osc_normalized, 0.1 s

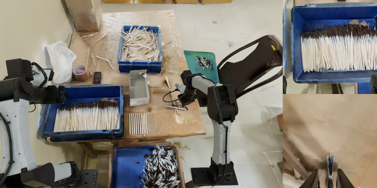R 414 -262 19, -3 -1 -100, 41 -91 -1, 22. L 270 376 355, 48 0 -88, 2 -100 1, 98. Camera -112 26 950, 55 -2 -84, -2 -100 1

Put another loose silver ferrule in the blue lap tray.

[0.002, 0.000, 0.003, 0.000, 0.000, 0.000, 0.55, 0.000, 0.000, 0.000, 0.000, 0.000, 0.000, -1.00]
